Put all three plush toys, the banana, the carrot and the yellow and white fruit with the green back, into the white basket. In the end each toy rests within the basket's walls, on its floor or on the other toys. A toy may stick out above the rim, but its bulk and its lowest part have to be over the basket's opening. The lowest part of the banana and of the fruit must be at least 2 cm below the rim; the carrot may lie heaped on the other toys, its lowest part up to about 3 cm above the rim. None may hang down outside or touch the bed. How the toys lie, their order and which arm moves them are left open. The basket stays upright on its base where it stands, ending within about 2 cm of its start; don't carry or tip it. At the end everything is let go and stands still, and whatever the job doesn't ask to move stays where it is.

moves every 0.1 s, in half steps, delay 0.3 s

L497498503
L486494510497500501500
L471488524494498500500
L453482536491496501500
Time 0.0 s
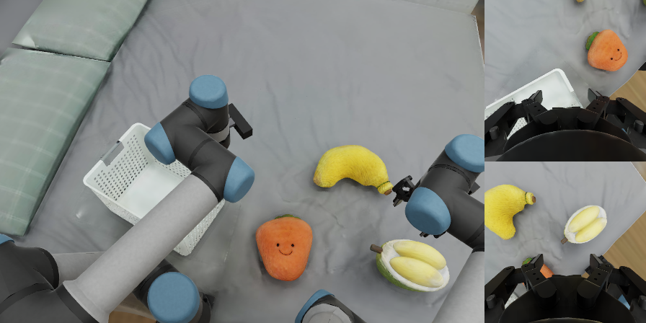C559 R603724345499600498551499414085 L485722381500600499554499416085

L435476547490496499500
L416474553486496498500
L397472560485494495500
L380472561483494493500
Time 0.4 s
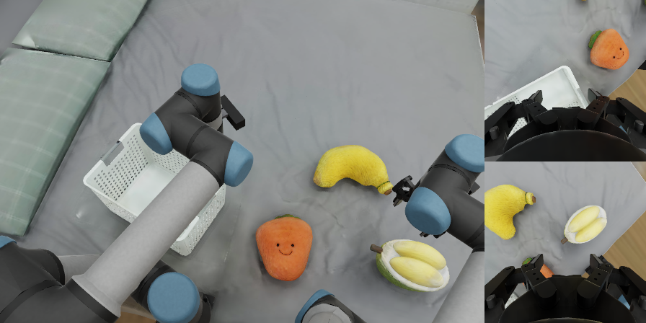C559 R603724345499600498551499414085 L479719385500600496555496417085

L362472559484492491500
L343476553483492486500
L325480543485490483500
L312484531488492479500
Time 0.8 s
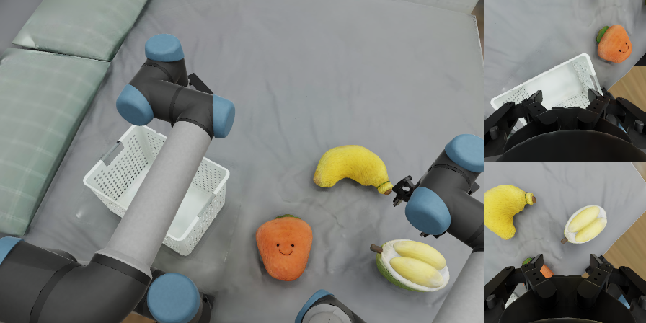C559 R603724345499600498551499414085 L460714396504599487557487419085

L302488515490490478500
L298494497495490477500
L299500480497488476500
L306504464501488477500
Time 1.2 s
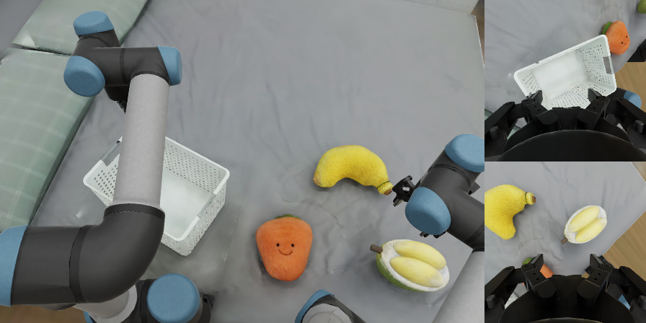C559 R603724345499600498551499414085 L428710404516597480560474424085

L318506451503488478500
L338508442505490478500
L359510441506492481500
L388510444505492485500
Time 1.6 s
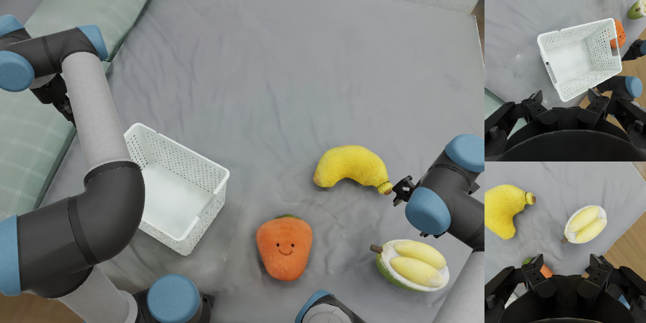C559 R603724345499600498551499414085 L392709400531593481561465429085

L416510453506494489500
L449508469502496492500
L479506487
L495504496
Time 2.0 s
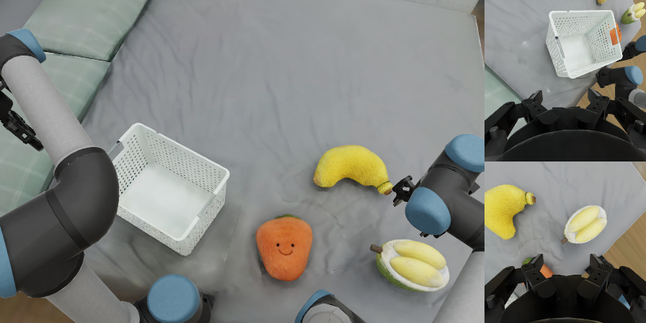C559 R603724345499600498551499414085 L368710390542590486561461431085

hold
hold
hold
hold
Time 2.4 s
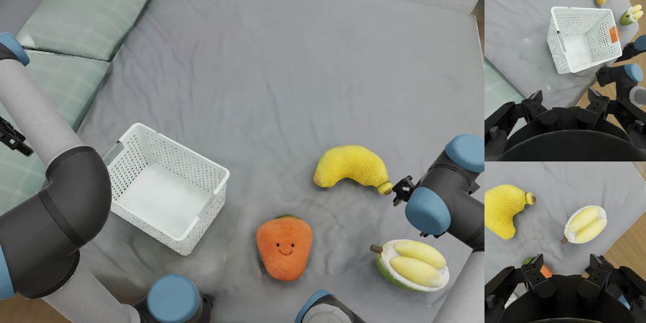C559 R603724345499600498551499414085 L363711388544589488561461431085

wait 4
R501502503500498500500
R507506513500490500500
R514512530500478500500
R523518547502466501500
R527526559502458501500
R532534571502450501500
R533542582500442500500
R532550590502436501500
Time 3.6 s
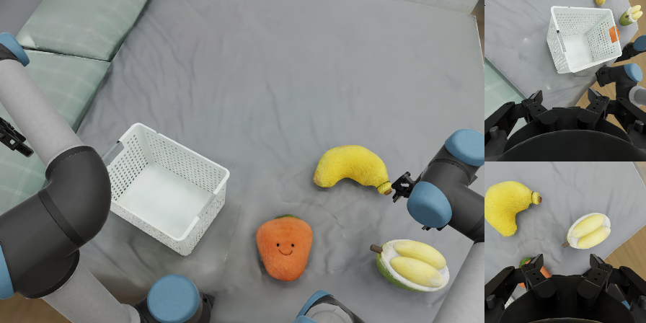C559 R606726351499600498563499422085 L363711388544589487560460431085

R531558594502432501500
R529566595502432501500
R525572594502430501500
R519576592502432501500
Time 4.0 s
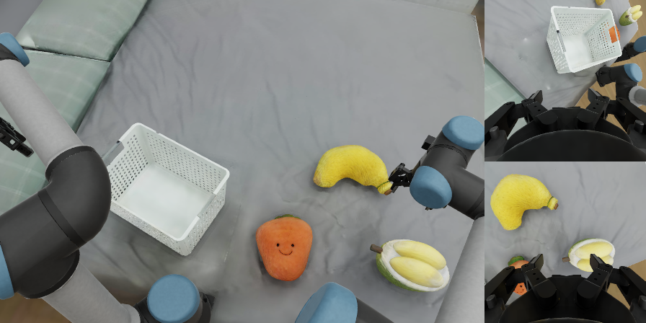C559 R612734366499600498586500450085 L363711388544589487560460431085

R514578588502434501500
R510578581503438499500
R507576571503442499500
R504568562500450500500
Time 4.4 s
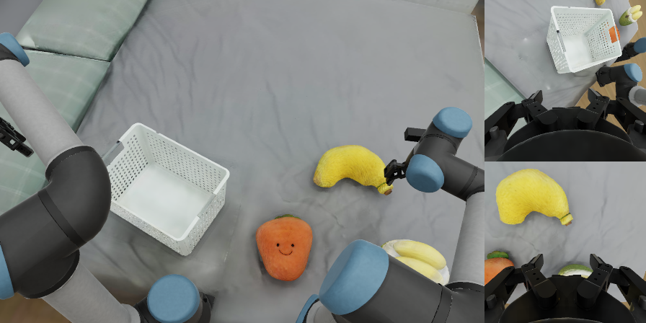C559 R616747382499600499600501491085 L363711388544589487560460431085

R501558551500460500500
R499544537500470500500
R499528523502480501500
R499512510500492500500
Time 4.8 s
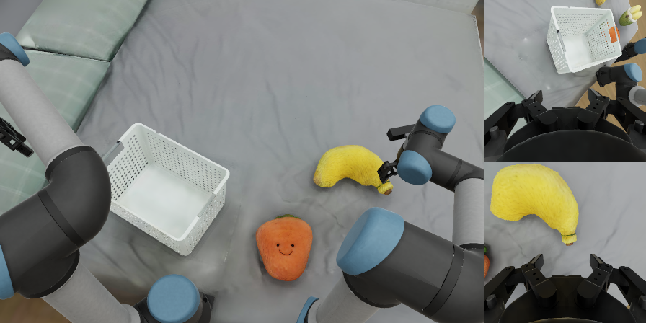C559 R618761395500600500597500525085 L363711388544589487560460431085

R501504504
hold
hold
hold
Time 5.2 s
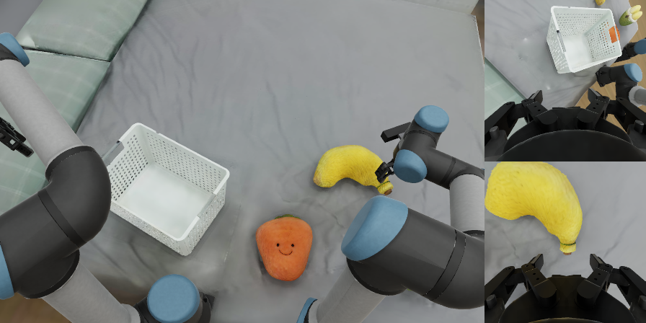C559 R617765399499600500593500536085 L363711388544589487560460431085

hold
R499512504
R501524504500498500500
R500532506
R499534504500496500500
R499534502
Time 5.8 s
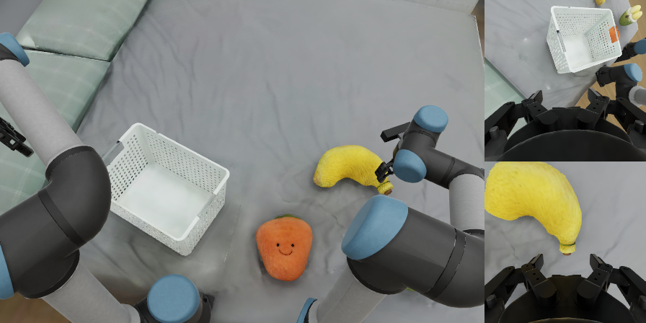C559 R618766399500600500593500536085 L363711388544589487560460431085

R499532502
R499528502
R498522499
R497520497
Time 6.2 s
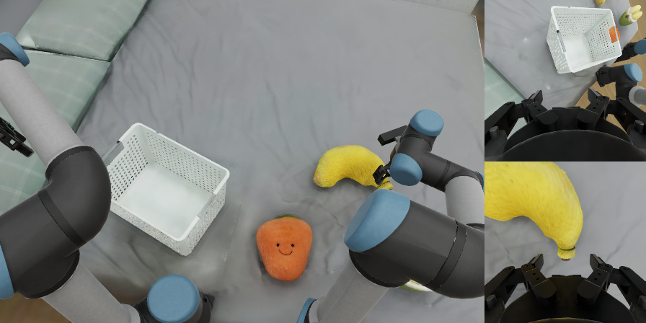C559 R618772400500600501593500537085 L363711388544589487560460431085

R497520497
R497522497
R499522497
R499520497
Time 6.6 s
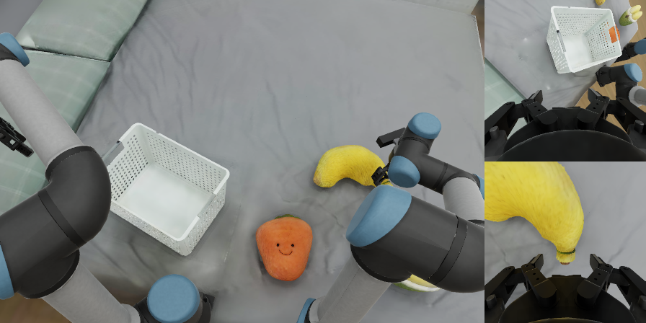C559 R618775401500600501593500537085 L363711388544589487560460431085

R497518497
R497516495
R497514495
R499514496
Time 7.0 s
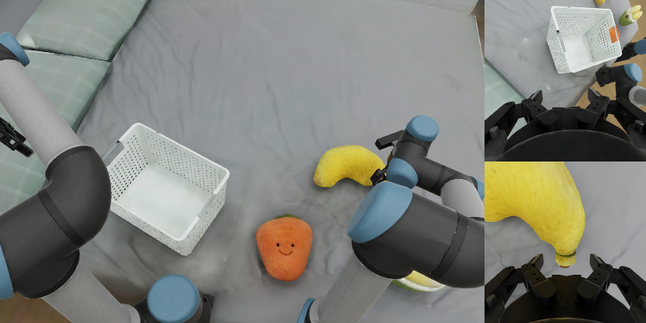C559 R618779401500600501593500537085 L363711388544589487560460431085

R499512497
R499512497
R499510497
R499510496
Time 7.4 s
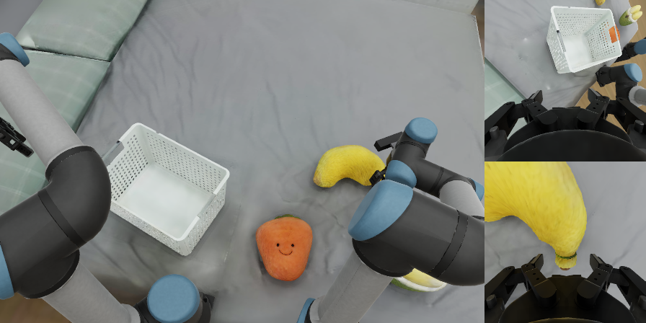C559 R618780401500600501593500537085 L363711388544589487560460431085

R497510495
R497510495
R499510497
R499510497
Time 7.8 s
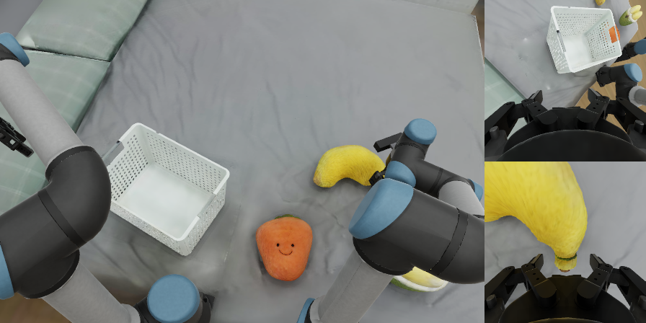C559 R618782401500600501593500537085 L363711388544589487560460431085

R499510497
R499508496
R499508496
R497508495
